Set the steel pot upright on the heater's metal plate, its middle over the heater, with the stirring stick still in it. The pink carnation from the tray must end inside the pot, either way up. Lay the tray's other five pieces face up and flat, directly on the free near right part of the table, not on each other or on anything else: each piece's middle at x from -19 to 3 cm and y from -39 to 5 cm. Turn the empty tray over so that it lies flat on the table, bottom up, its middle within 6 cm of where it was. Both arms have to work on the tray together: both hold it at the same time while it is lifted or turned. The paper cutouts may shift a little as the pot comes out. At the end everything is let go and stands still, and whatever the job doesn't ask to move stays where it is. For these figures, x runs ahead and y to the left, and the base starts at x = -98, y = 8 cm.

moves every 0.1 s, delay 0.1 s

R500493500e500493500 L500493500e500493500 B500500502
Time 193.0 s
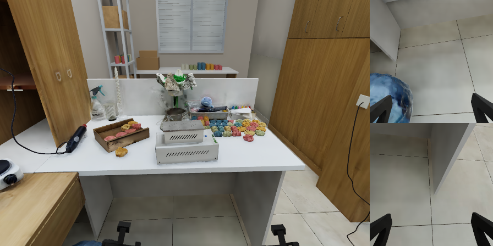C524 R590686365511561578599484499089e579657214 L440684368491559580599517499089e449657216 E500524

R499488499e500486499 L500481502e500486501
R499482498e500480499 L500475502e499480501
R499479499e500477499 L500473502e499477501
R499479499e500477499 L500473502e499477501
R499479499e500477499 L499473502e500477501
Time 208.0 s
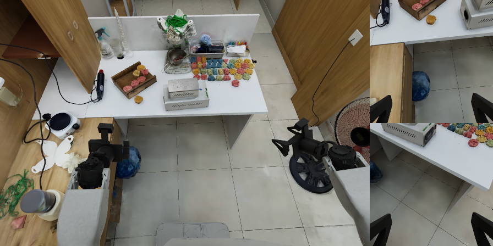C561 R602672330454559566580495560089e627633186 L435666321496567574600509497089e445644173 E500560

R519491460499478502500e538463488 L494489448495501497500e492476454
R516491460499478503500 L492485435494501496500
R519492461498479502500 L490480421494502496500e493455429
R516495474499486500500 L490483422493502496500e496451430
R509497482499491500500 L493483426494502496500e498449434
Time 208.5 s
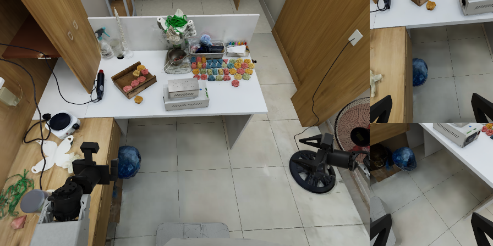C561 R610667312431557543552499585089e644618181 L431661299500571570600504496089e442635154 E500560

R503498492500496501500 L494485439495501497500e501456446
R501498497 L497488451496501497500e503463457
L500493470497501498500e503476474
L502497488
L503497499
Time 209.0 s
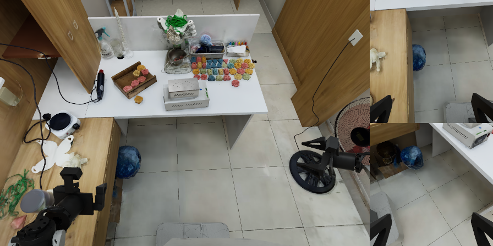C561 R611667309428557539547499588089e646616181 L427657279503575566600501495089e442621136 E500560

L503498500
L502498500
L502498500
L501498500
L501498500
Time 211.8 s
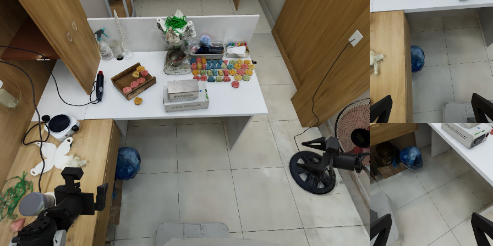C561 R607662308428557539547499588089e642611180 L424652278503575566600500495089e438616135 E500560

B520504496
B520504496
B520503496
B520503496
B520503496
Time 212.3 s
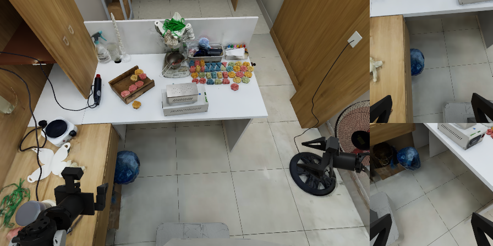C560 R610661314427557539546499589089e646610186 L427651283503575566600500496089e443615140 E500560

B520504496
B520504496
B520504496
B520504496
B520504496
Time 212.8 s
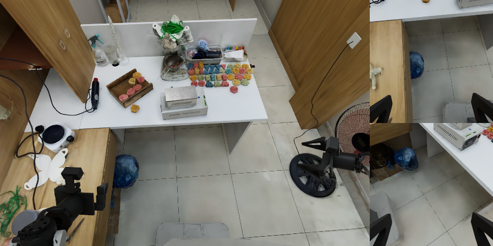C560 R607664311427557539547499588089e643613183 L425654281503575566600500495089e439619138 E500560

B520504496
B520504496
B520504496
B520503496
B520503496
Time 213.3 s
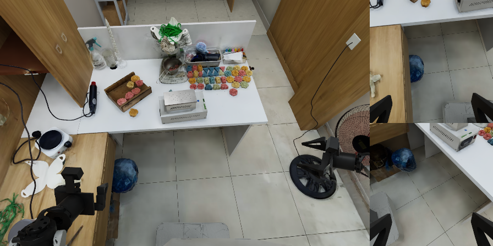C561 R610663310428557539547499588089e645611181 L428652281504575566600500494089e441617137 E500560

B520503496
B520504496
B520504496
B520504496
B520504496
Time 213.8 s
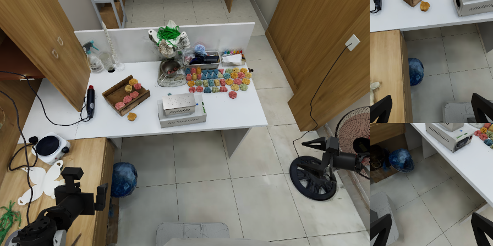C561 R608664309427557539546499589089e644613181 L425654278503575566600500496089e441618135 E500560

B520504496
B520504496
B520504496
B520504496
B520503496
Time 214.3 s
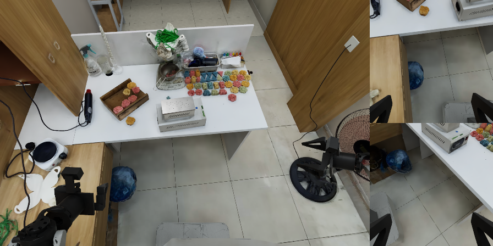C560 R609664312428557540548499588089e643613184 L426654283504575566600500494089e439618140 E500560

B520503496
B520503496
B520504496
B520504496
B520504496
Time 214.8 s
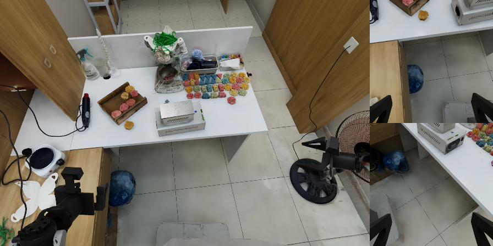C560 R610665310427557539546499589089e646614182 L427655279503575566600500496089e443620136 E500560

B520504496
B520504496
B520504496
B520504496
B520504496
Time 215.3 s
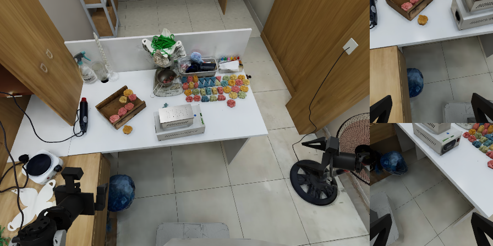C561 R609663312427557538546499589089e646612184 L427653280502575566600500496089e443617137 E500560

B520504496
B520504496
B520504496
B520503496
B519503496
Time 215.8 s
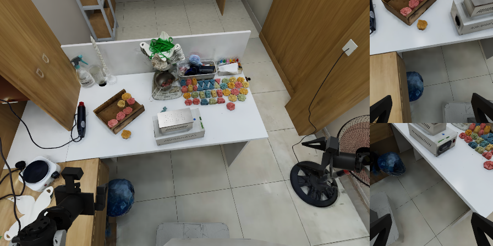C560 R609663307428557539547499588089e644612179 L426653278503575566600500495089e440618134 E500560

B519503496
B519504496
B520504496
B520504497
B520504497
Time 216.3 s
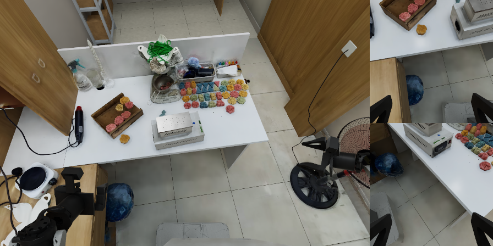C561 R609664309428557539547499588089e644613180 L426654279503575566600500495089e440618136 E500560

B520504496
B520504496
B520504496
B520504496
B520504496
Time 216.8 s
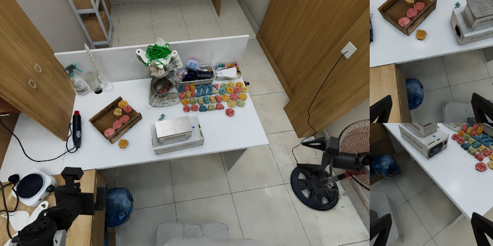C560 R608663310428557539547499588089e643612182 L425653281503575566600500495089e439617138 E500560

B520504496
B520503496
B520503496
B520503496
B520503496
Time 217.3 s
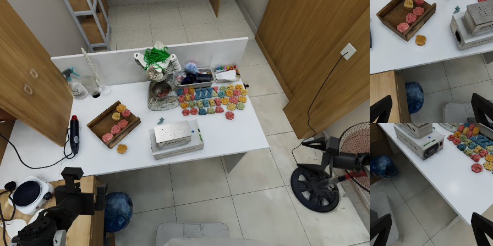C560 R605661311428557540548499588089e639610183 L422651283504575566600500494089e435615140 E500560

B520504496
B520504496
B520504496
B520503496
B520503496
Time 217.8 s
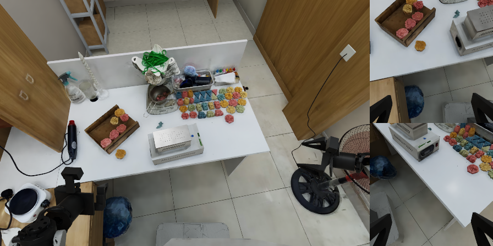C560 R610664313428557539548499588089e645613185 L428654285504575566600500494089e441618141 E500560

B520503496
B520503496
B520503496
B520503496
B520503496
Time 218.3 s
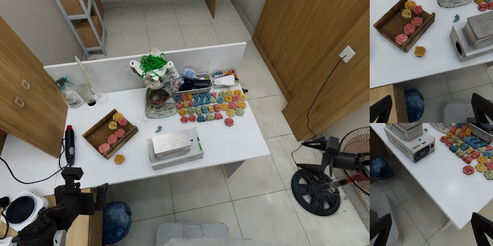C560 R610666311428557540548499588089e644615182 L427656283504575566600500494089e440620140 E500560

B520503496
B520503496
B520503496
B520503496
B520503496
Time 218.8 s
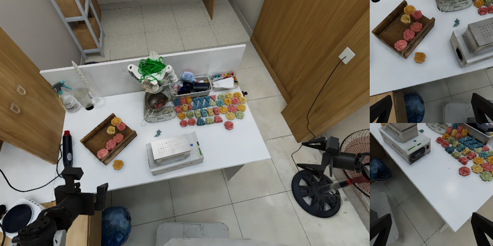C560 R614665307427557539547499588089e649614179 L431655277503575566600500495089e445619134 E500560

B520503496
B520503496
B520502496
B520502496
B520502496
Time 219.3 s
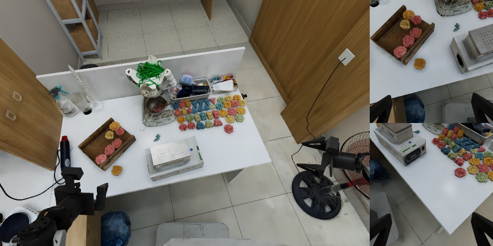C560 R608662313428557540548499588089e642611185 L425652285504575566600500494089e438617141 E500560

B520502496
B520502496
B520502496
B520501496
B520501496
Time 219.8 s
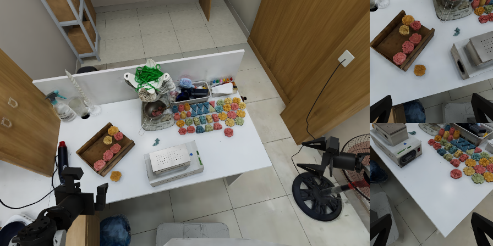C560 R606664311427557539547499588089e642613184 L424654281503575566600500495089e439619138 E500560

B520501496
B520501496
B520501496
B520501496
B520502496
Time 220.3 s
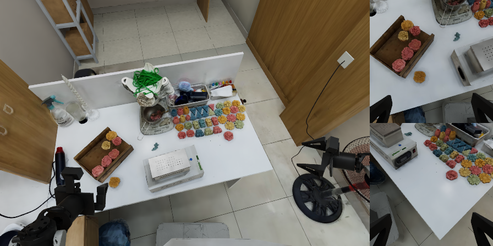C560 R610665310428557540548499588089e645614182 L427655281504575566600500494089e441619138 E500560

B520502496
B520502496
B521501496
B521501496
B521501496
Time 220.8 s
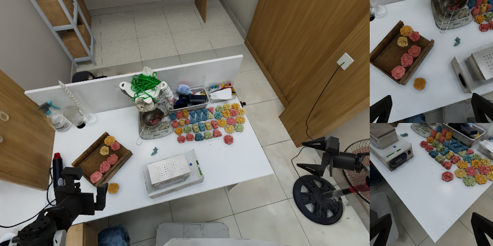C561 R609666313427557539547499588089e645615185 L426656282503575566600500495089e441620139 E500560

B520501496
B520501496
B520502496
B515501498
B511500499
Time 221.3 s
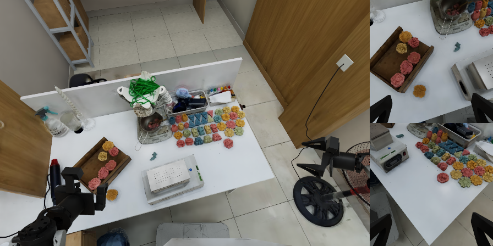C560 R609665310427557539547499588089e645614182 L426655280503575566600500495089e441619137 E500560

B506500499
hold
hold
hold
hold
L501503506500501500471
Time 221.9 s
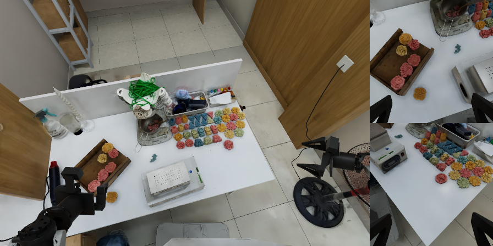C560 R606664310428557540548499588089e640613181 L423654281504575566600500494089e436619139 E500560

L503507512500501500471
L507515525501503500484
L507523533502505500500
L508532545503507500500
L509536553503507501500
